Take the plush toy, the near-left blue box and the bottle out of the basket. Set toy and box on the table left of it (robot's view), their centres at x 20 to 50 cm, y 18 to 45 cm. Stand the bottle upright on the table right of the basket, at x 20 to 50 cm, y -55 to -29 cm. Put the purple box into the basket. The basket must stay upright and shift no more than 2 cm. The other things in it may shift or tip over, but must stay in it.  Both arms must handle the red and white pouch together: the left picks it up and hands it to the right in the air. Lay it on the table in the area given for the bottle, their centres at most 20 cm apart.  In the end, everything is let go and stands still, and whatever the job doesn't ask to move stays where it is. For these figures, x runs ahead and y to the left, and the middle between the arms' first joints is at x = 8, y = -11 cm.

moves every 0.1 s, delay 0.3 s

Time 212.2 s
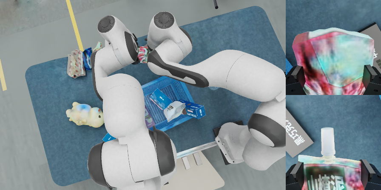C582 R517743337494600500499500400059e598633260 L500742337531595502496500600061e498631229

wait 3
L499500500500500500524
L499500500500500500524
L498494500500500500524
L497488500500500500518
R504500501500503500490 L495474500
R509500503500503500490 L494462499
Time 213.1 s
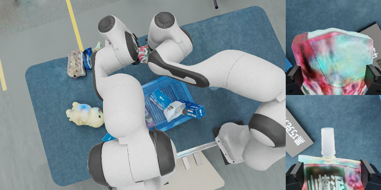C582 R518743337494600500500500400059e599632260 L500742337531595501496500600074e498630229

R510500504500503500490 L494464499
R522500507501504500490 L494459499
R532501509501504500490 L494458499
R537501511501503500490 L495459499
R543501512501503500490 L494459500
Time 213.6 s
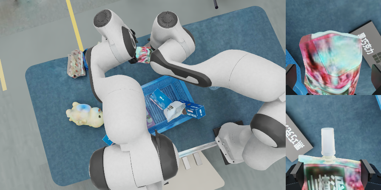C582 R521744337495600499500499400059e600632259 L497733337530595501497500600085e499629226

R545501512501503500490 L495460501
R546501512502503500490 L495461501
R532500509502503500490 L497472501
R532500509502503500490 L499485501
R534500509502503500490 L501496501
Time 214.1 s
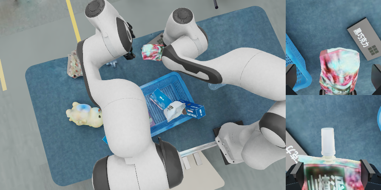C582 R536745340495600498497498400059e606629258 L494717336530595501498499600085e502627222

R540501512502503499490 L503502501499498499500
R532500511502502499490 L503503501499498499500
R534500512502502499490 L503503501499498499500
R536500512503502499490 L503503501499498499500
R541500514503502499490 L503503502
